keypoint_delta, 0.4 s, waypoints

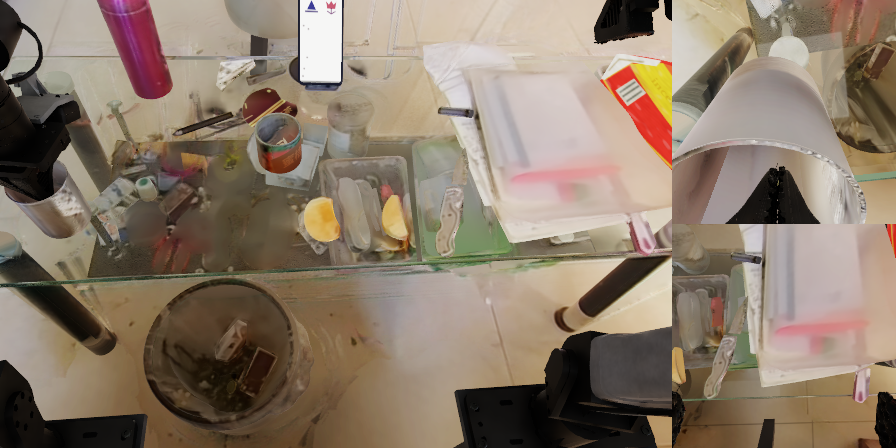R 301 250 382, -1 88 48, 100 -1 5, 94. L -338 485 349, 1 100 -8, 100 -2 -8, 3. Camera 558, 4 84 54, 100 -5 0

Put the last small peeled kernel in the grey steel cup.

R500500500 L497503499493501520502500520
